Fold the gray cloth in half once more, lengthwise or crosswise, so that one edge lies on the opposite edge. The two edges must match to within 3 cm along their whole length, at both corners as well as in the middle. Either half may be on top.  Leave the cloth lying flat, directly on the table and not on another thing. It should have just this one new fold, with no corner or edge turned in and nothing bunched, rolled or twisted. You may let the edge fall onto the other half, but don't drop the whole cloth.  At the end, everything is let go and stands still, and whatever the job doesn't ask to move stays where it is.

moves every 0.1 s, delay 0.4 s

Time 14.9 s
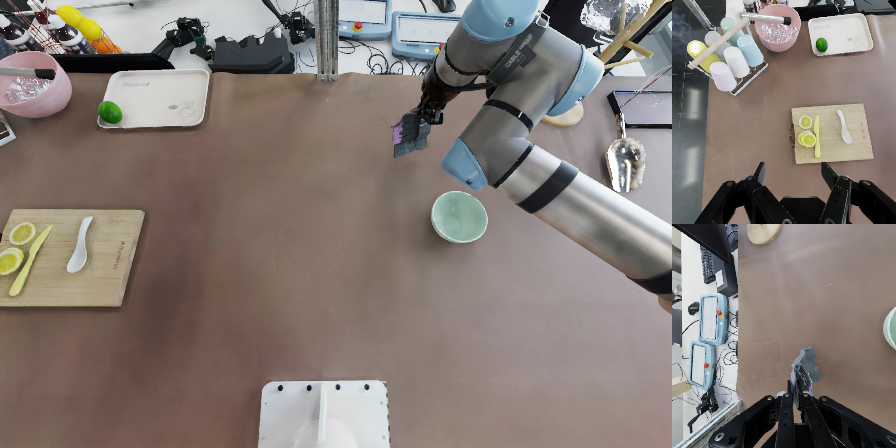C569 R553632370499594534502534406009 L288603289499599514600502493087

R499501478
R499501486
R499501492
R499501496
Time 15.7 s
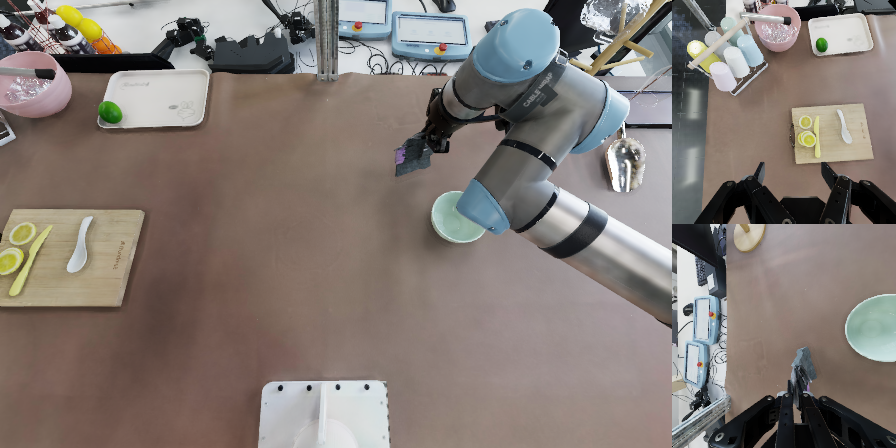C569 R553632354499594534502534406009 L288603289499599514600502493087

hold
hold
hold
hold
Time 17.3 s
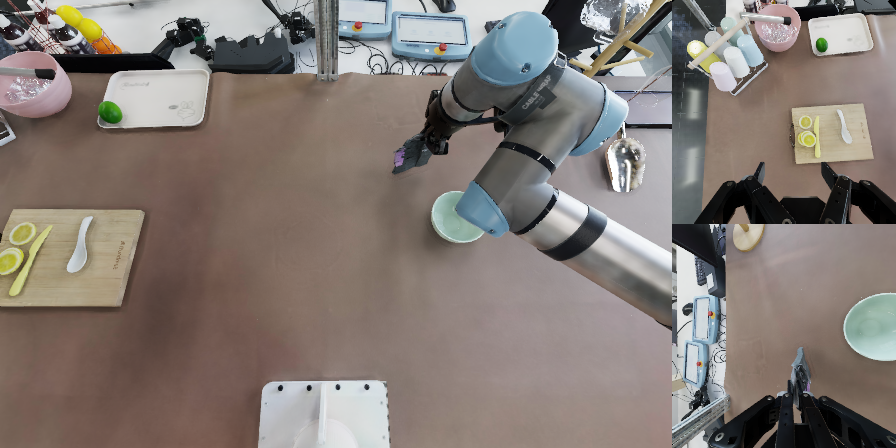C569 R553632353499594534502534406009 L288603289499599514600502493087

hold
hold
hold
hold
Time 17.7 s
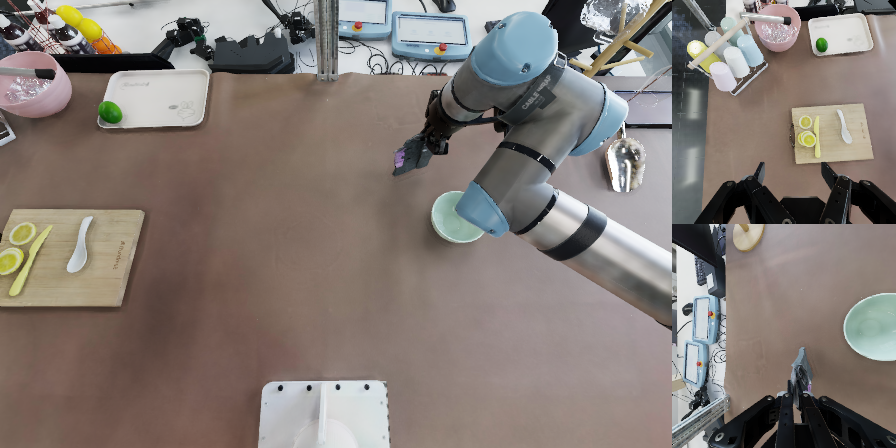C569 R553632353499594534502534406009 L288603289499599514600502493087

hold
hold
hold
hold
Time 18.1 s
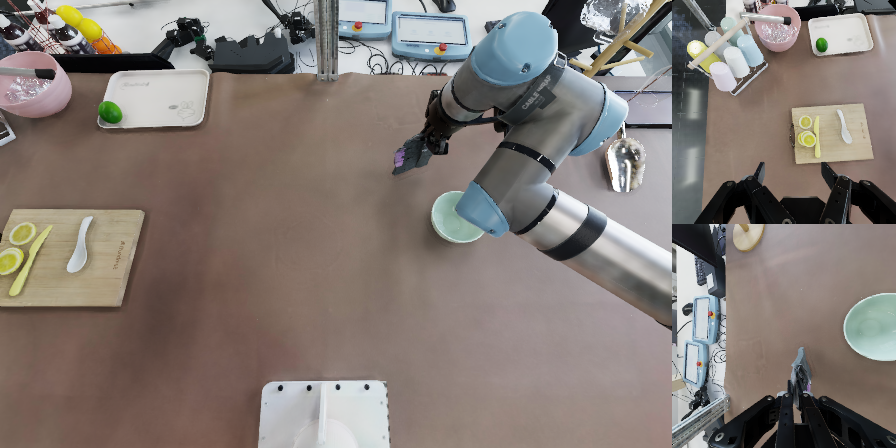C569 R553632353499594534502534406009 L288603289499599514600502493087

hold
hold
hold
hold
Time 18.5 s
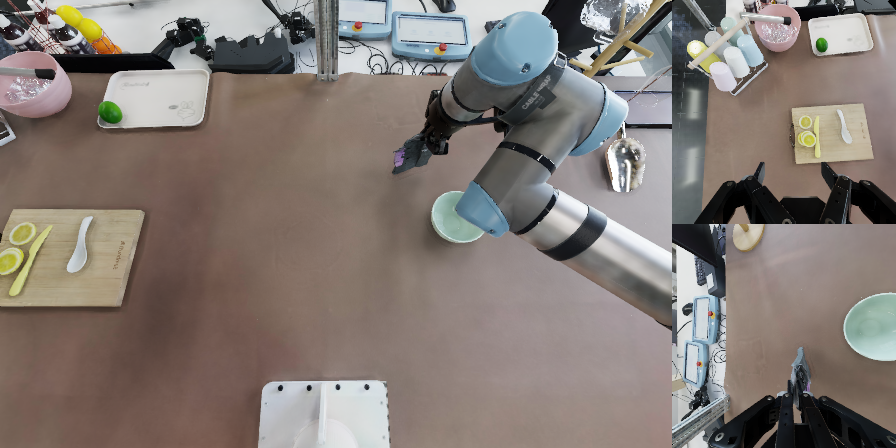C569 R553632353499594534502534406009 L288603289499599514600502493087

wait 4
R500505507
R500510513
R500518526
R499524537498500500491
R498528546496500500491
R498530553494500500491
R498532555492500500491
R498533555491500500491
R498535552489500500491
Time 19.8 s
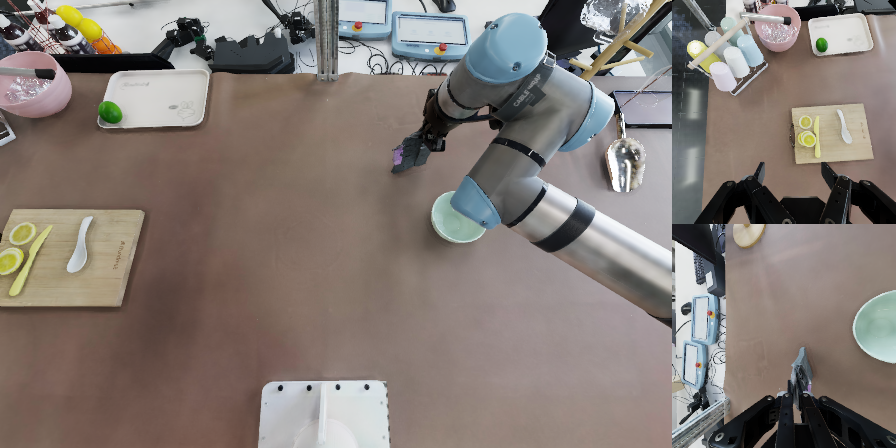C569 R553636358499594533502533406009 L288603289499599514600502493087

R498537550489500500491
R498538544488500500491
R499538540489500500491
R499537534489500500491
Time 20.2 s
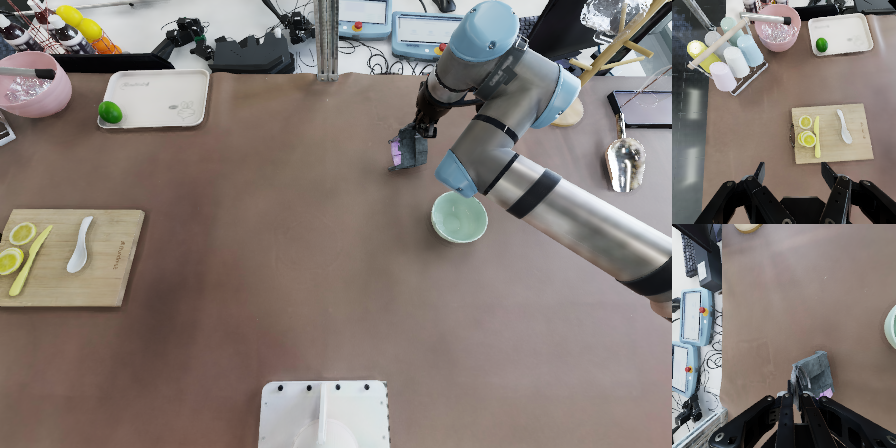C569 R553644371499596528502528404009 L288603289499599514600502493087

R499536530489500500491
R499530523491500500491
R499524518493500500491
R499516512495500500491
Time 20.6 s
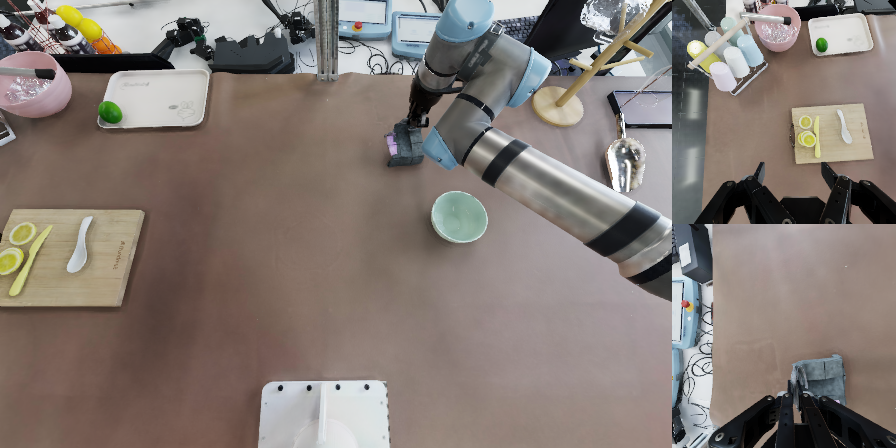C569 R553653382499598518502518402009 L288603289499599514600502493087

R499509507497500500491
R499504504
R499502502
hold
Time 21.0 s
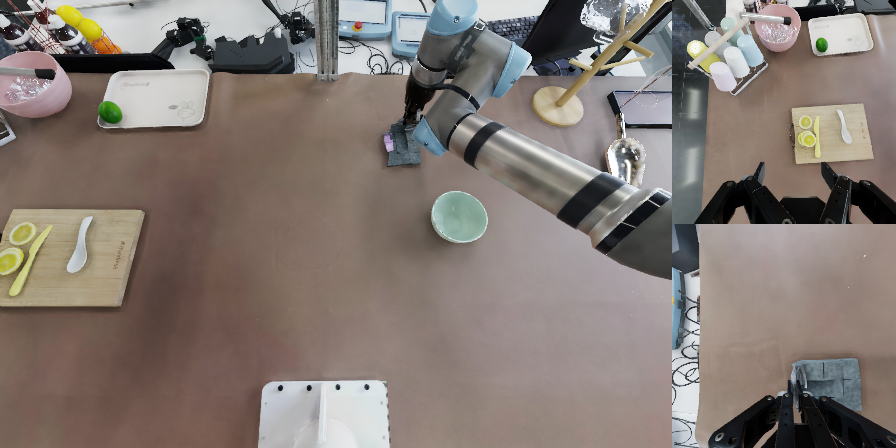C569 R552661388500599511502511401009 L288603289499599514600502493087

hold
hold
hold
hold
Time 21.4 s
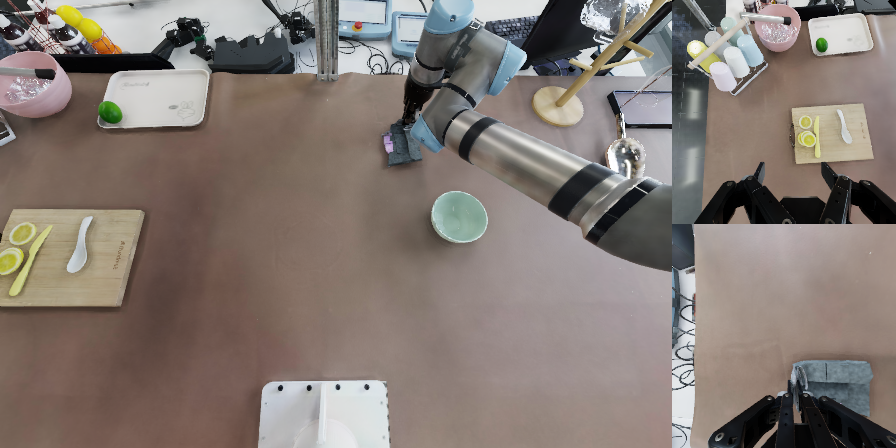C569 R552663389500600509502509400009 L288603289499599514600502493087

hold
hold
hold
hold
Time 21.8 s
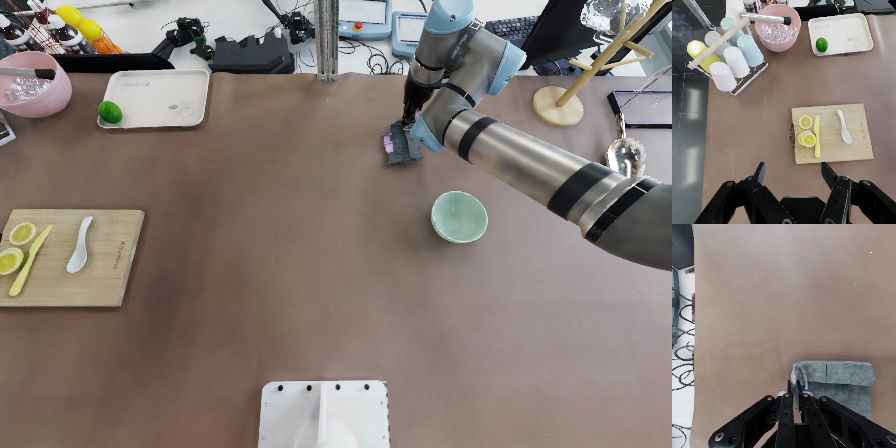C569 R552663389500600509502509400009 L288603289499599514600502493087

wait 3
R500500502500500500514
R500500504500500500513
R500492503500500500516
R500485502500500500516
R500481499500497499514
R501479497499494499506
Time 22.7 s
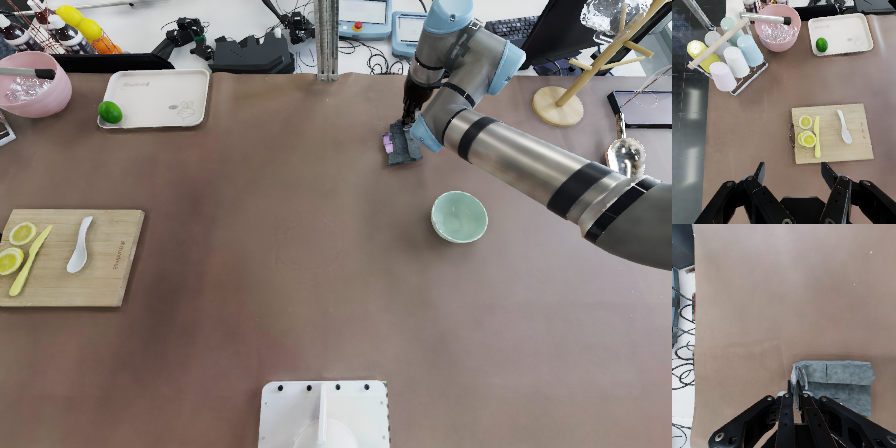C569 R552663390500600509502509400009 L288603289499599514600502493087

R503485494499489498505
R503490492498484498505
R502495489498476497500
R502498487497469497500
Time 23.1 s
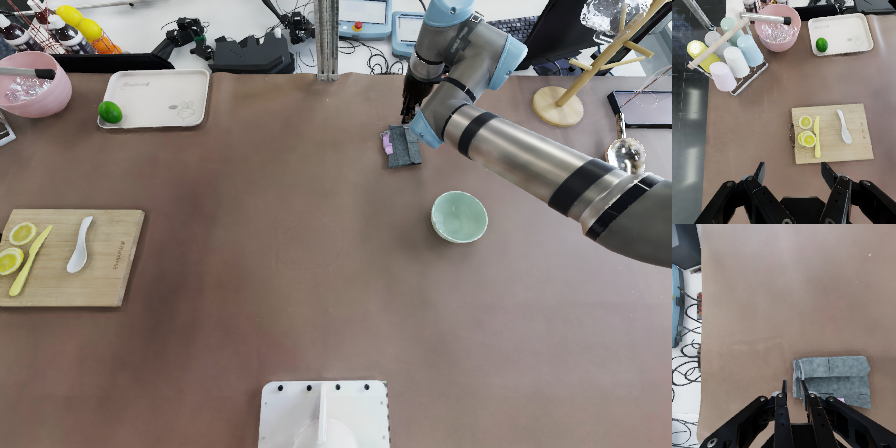C569 R551660390499600509503509400024 L288603289499599514600502493087

R502499485496463496500
R501500484496459496500
R501501483495457496505
R500502482495457495505
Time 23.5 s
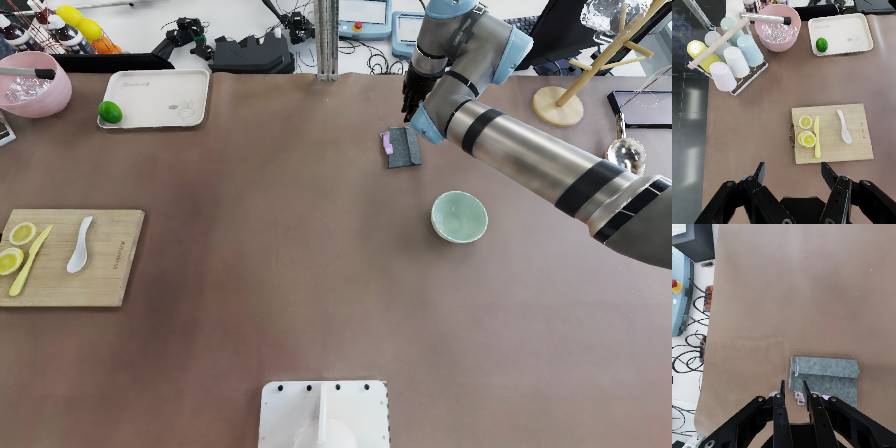C569 R552656389500600508516507402029 L288603289499599514600502493087

R500503481495456495507
R500503481495456495507
R500502481496456495505
R500502481496456496500
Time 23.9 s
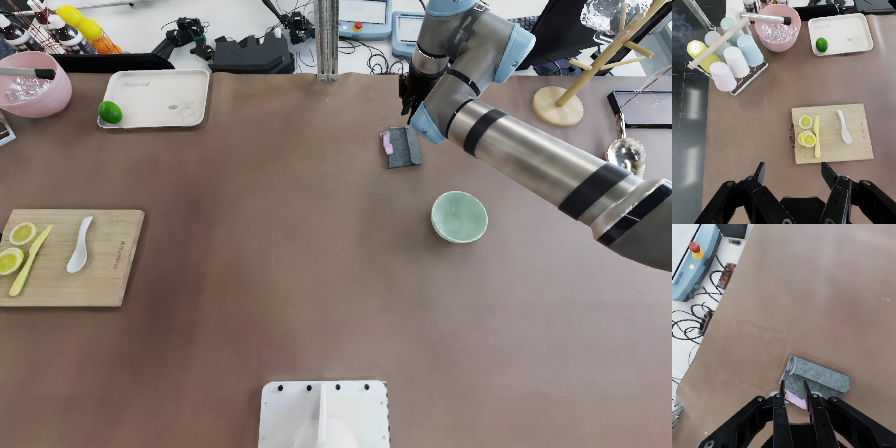C569 R552655386501600505547504412029 L288603289499599514600502493087

R500502481496456496500
R500502481495456496500
R500502482495457495500
R500502482496458495500
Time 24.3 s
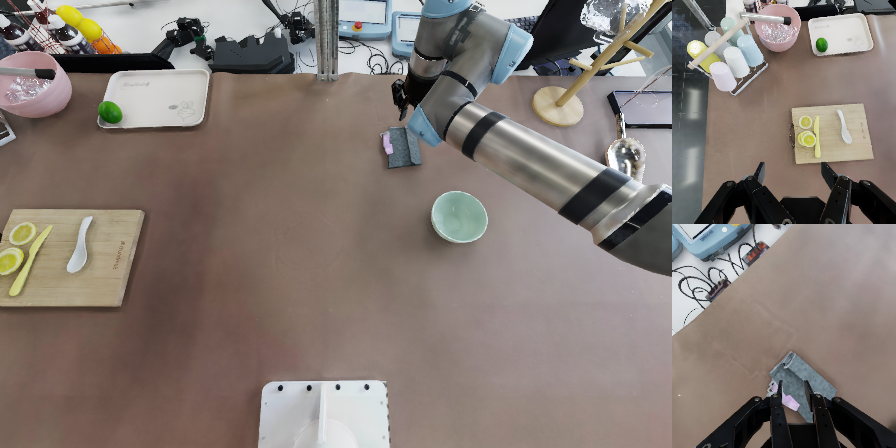C569 R552655382504600502575499434036 L288603289499599514600502493087

R500503484496463496505
R501503485497467496505
R501503488497475497505
R501503490498481498505
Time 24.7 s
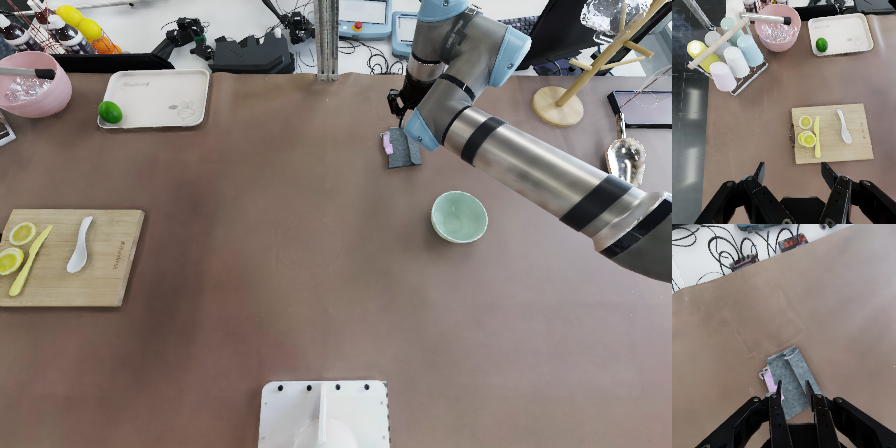C569 R552655378507600501594494466038 L288603289499599514600502493087

R501503493498487498500
R501503495499492499500
R501503496499496499500
R501503497
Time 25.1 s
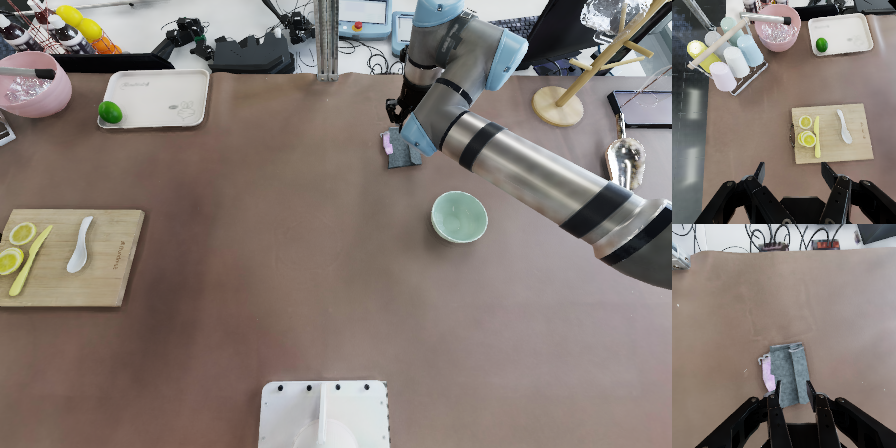C569 R551655375509600501599491493043 L288603289499599514600502493087

R500503497
R500503497
R500503497
R500503497
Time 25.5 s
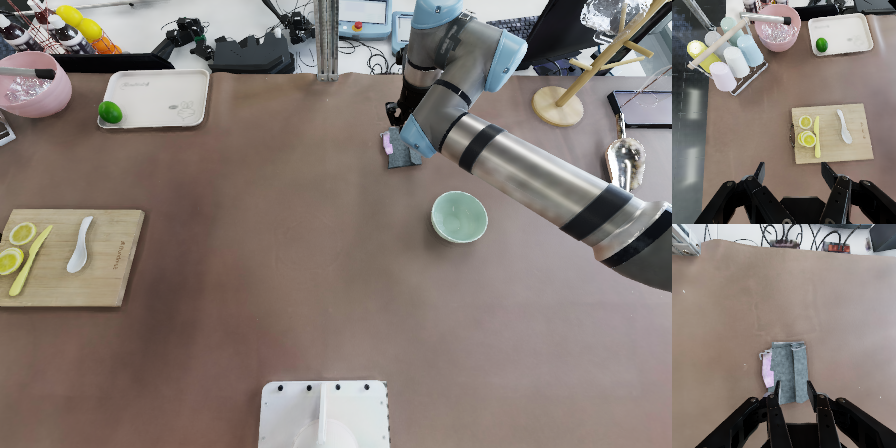C569 R552655375510599500599490501043 L288603289499599514600502493087

R500502498
R500502498
hold
hold
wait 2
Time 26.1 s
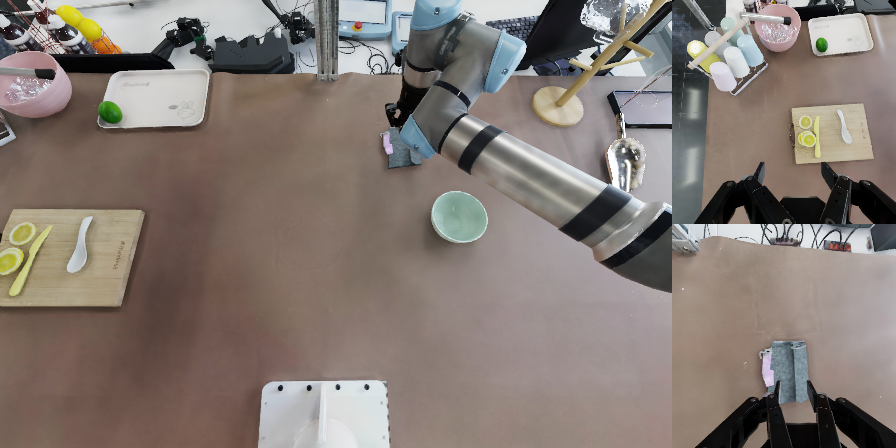C569 R551655374511599500599489502043 L288603289499599514600502493087

hold
R503506500500499500493
R505512500500499500493
R508521501500498500484
R511529500500498500484
R509529500500499500489
R507527500500499500491
R504522500
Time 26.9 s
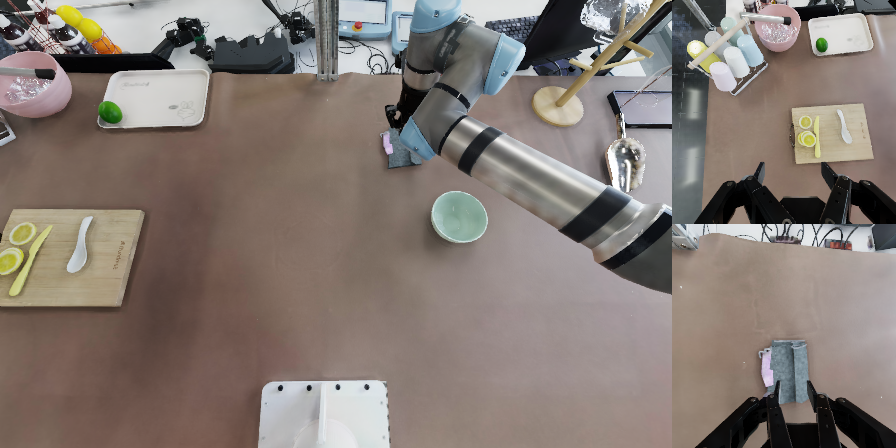C569 R552657374511599500599489502041 L288603289499599514600502493087

R502517500
R500511501500500500472
R498505501500500501472
R498502501500500501472
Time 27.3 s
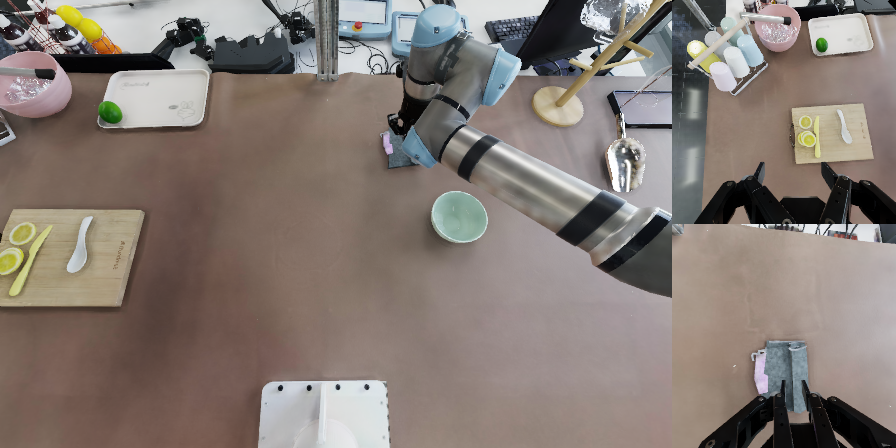C569 R554663374511599500599489504027 L288603289499599514600502493087

R498501501
R497500501500500500485
R498500501500500500490
R498499501500500500490
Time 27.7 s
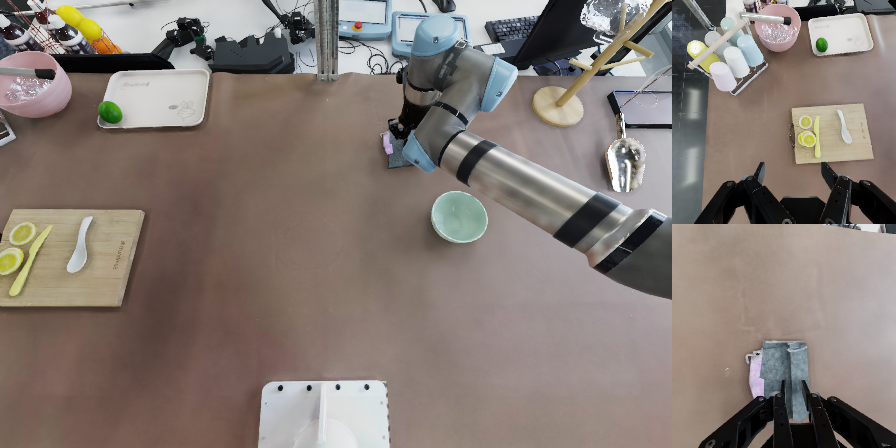C569 R555667373511599500599489504021 L288603289499599514600502493087

R498499501500500500490
hold
hold
hold
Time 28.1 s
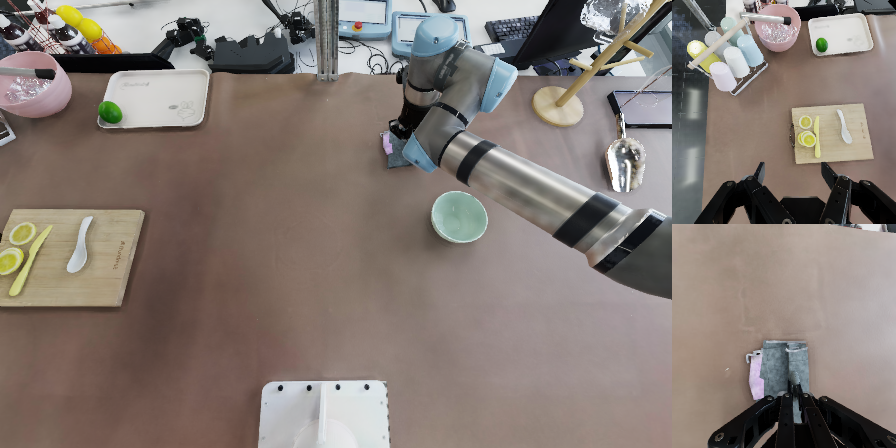C569 R555667374510599500599490503009 L288603289499599514600502493087

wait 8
R499493500
R498486500
R495476500
R494468500
R491468501
R487470500
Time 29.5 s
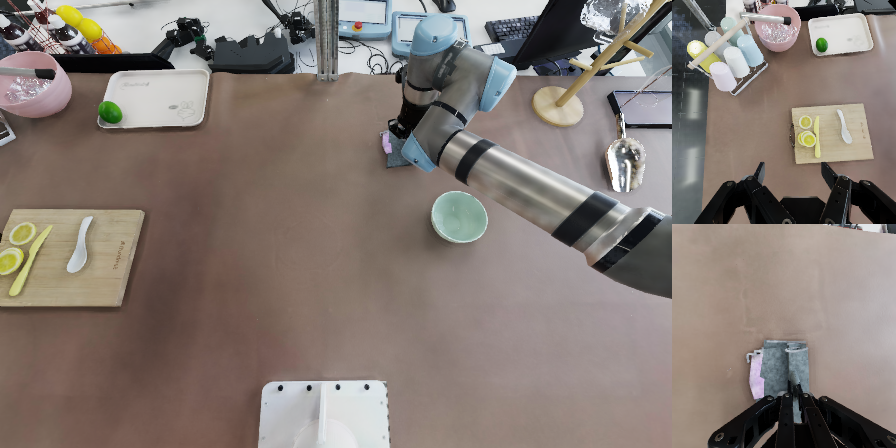C569 R554666374511599500599490503009 L288603289499599514600502493087

R480481500
R474491500
R469503501
R467516500
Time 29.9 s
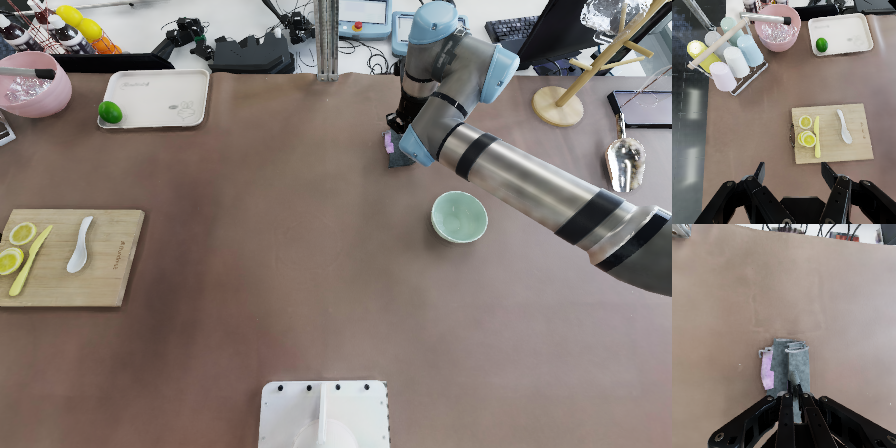C569 R552660373510599500599490504009 L288603289499599514600502493087

R471525499
R474529499
R480526499
R485523499
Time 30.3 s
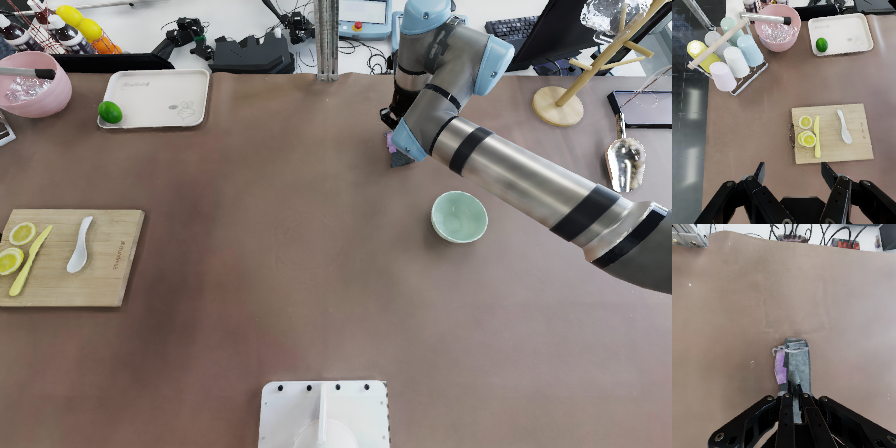C569 R546657373510599500599490503009 L288603289499599514600502493087

R490516500
R494510500
R497505500
R498502500
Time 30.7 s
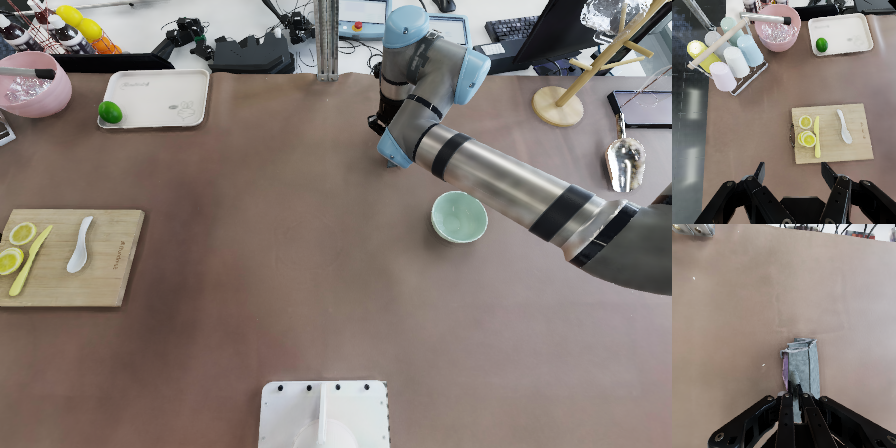C569 R540663373511599500599490503009 L288603289499599514600502493087

R499501500
hold
hold
hold
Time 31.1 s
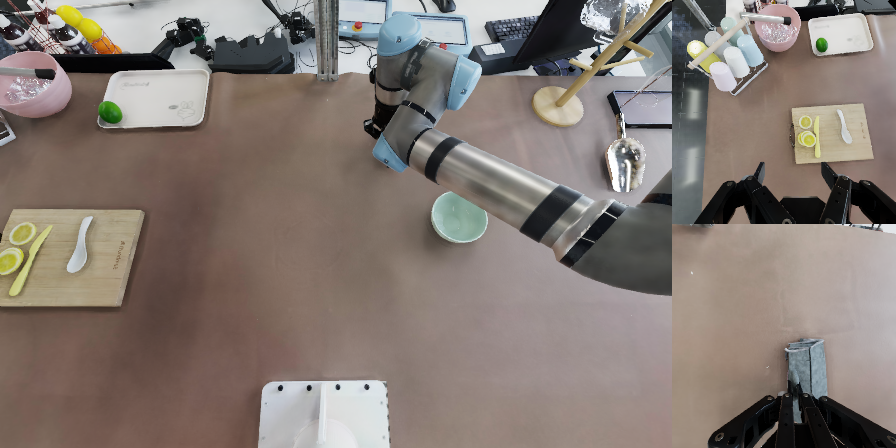C569 R538666373511599500599490503009 L288603289499599514600502493087

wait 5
R500500500500500500514
R500500500500500500513
R500500500500500500513
R500500500500500500513
R501500500500500500507
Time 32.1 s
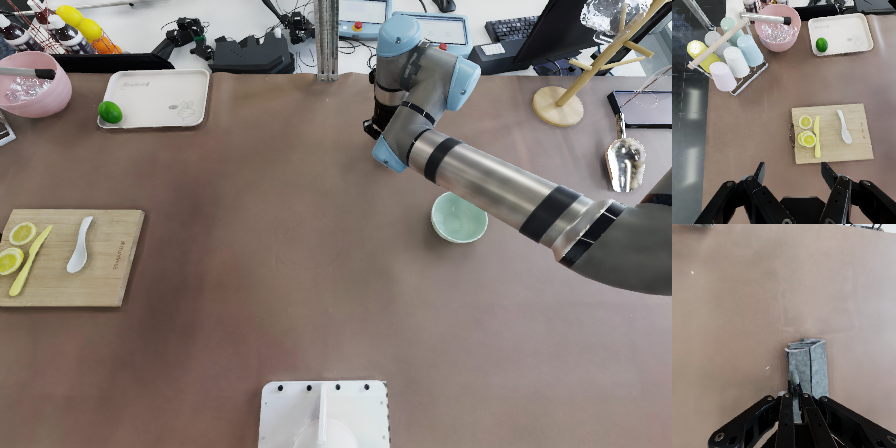C569 R538667373510599500599490504009 L288603289499599514600502493087

hold
hold
hold
hold
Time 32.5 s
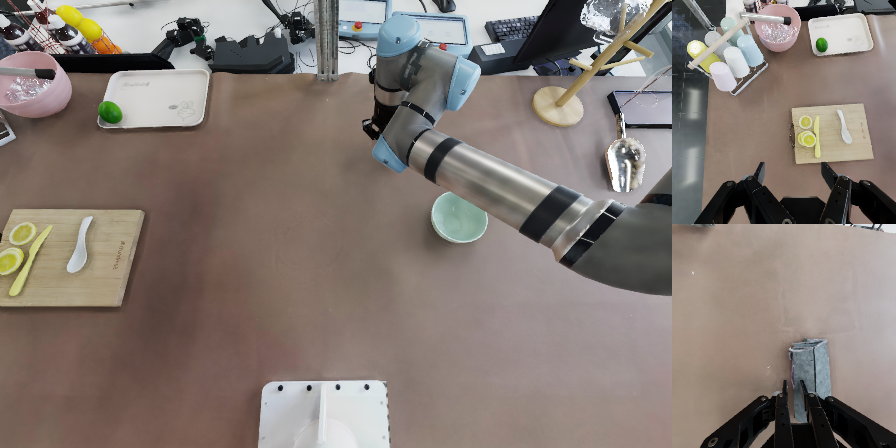C569 R538667373510599500599490504022 L288603289499599514600502493087

hold
hold
hold
R501494500
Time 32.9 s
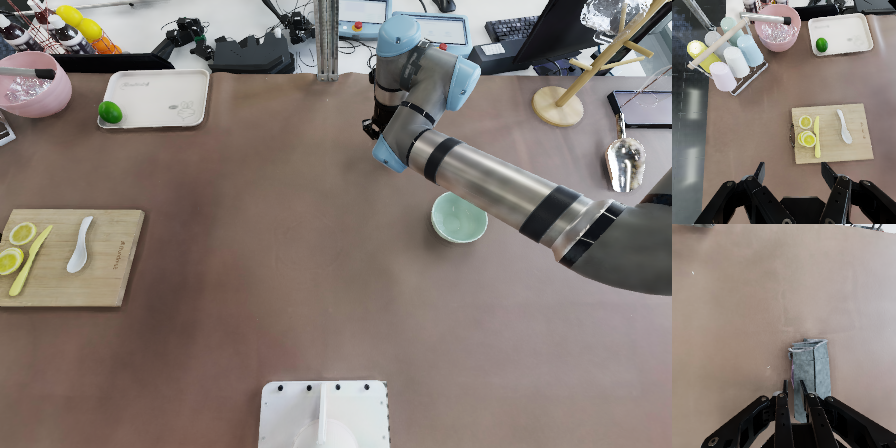C569 R538667373510599500599490504021 L288603289499599514600502493087

R501487500
R504475500500500500515
R509465501500500500515
R521456501500500500534
R531451499500500500534
R538449499500500500540
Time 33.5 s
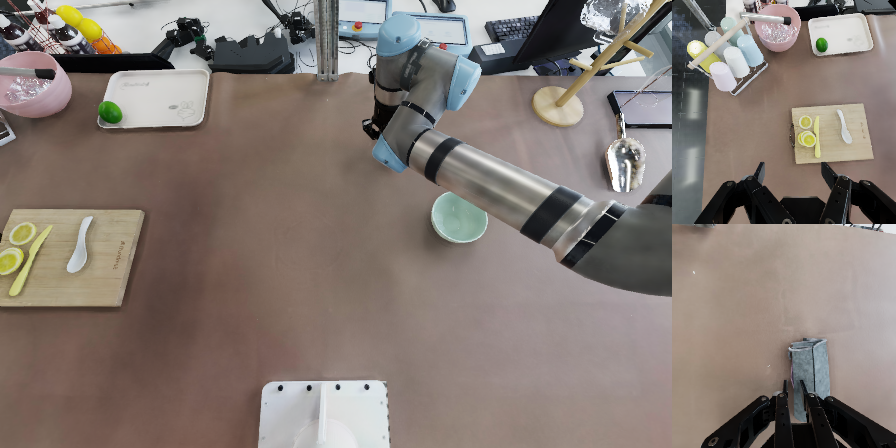C569 R538666373510599500599490504021 L288603289499599514600502493087

R542449498500500500536
R539454498501500500535
R536459498501500500528
R529468499501500500520
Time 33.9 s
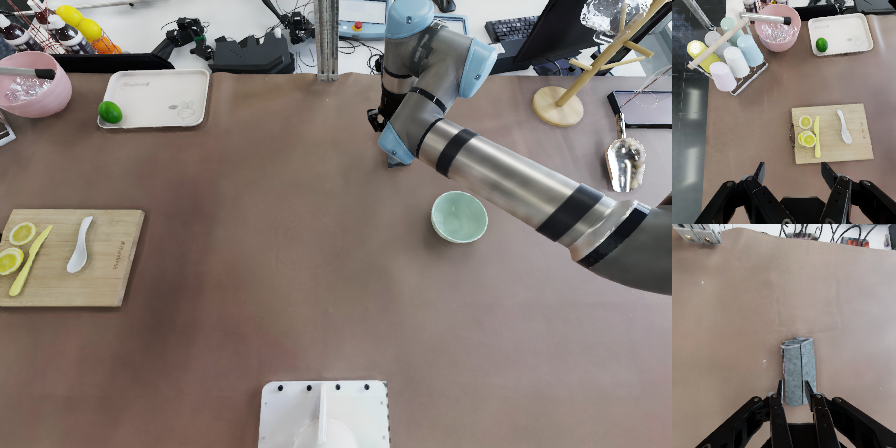C569 R542656373510599500599490504042 L288603289499599514600502493087

R522475499500500500515
R515483500500500500507
R509490501
R505494501
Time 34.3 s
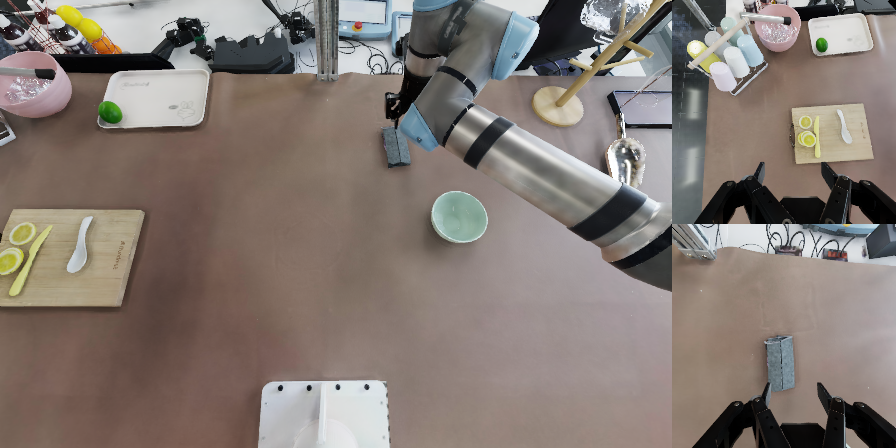C569 R551646372510599500599490504076 L288603289499599514600502493087

R503497501
R502498501
R501498501
R501498501
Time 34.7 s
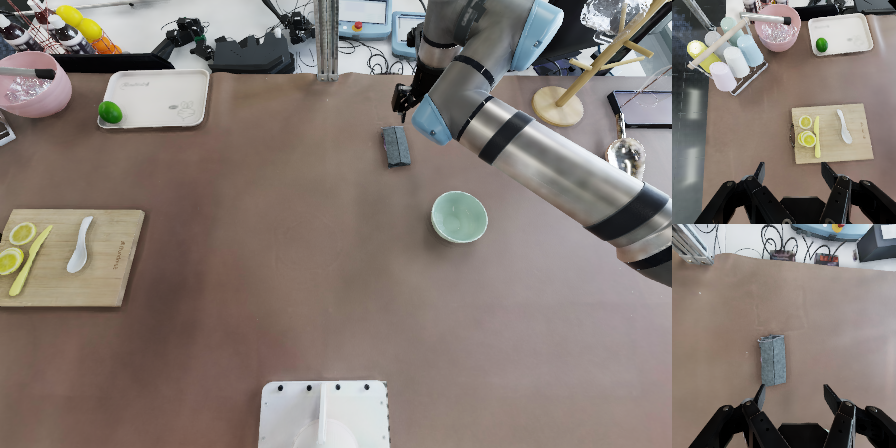C569 R555641371511599500599489504087 L288603289499599514600502493087

R500498501
R500499501
hold
hold
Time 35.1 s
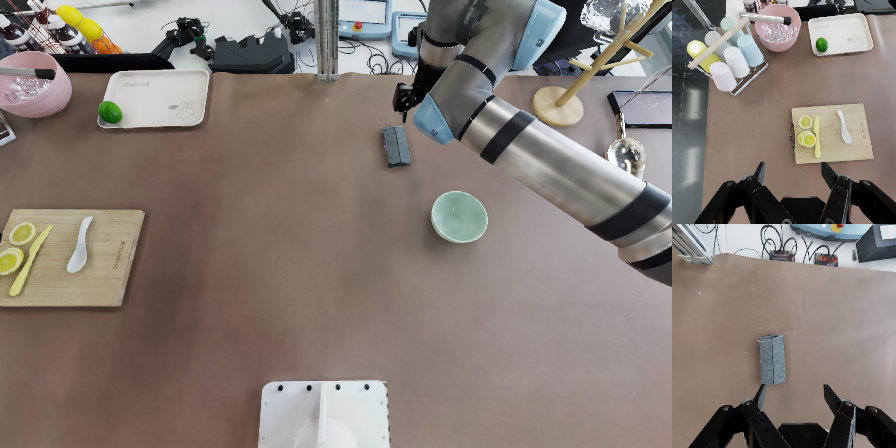C569 R556641371511599500599489504087 L288603289499599514600502493087

hold
hold
hold
hold
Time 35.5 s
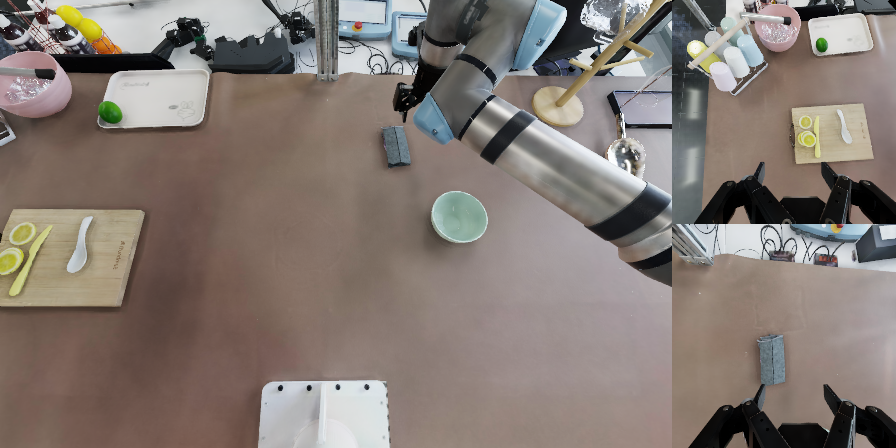C569 R556641371511599500599489504087 L288603289499599514600502493087

hold
hold
hold
hold
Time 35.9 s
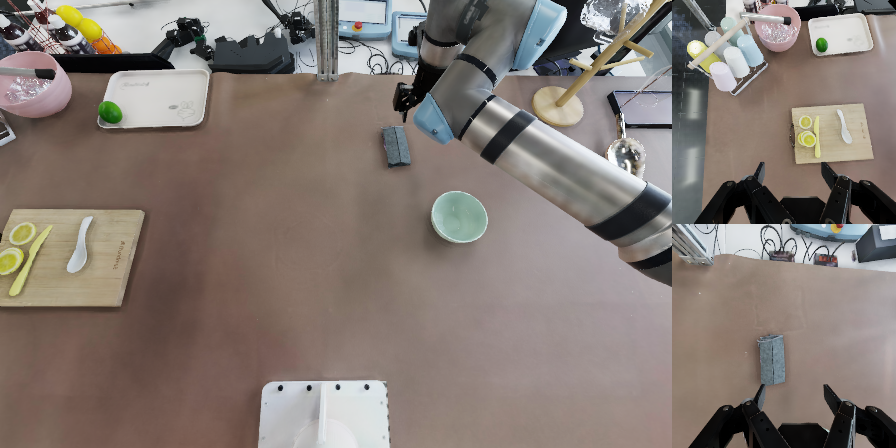C569 R556641371511599500599489504087 L288603289499599514600502493087

done
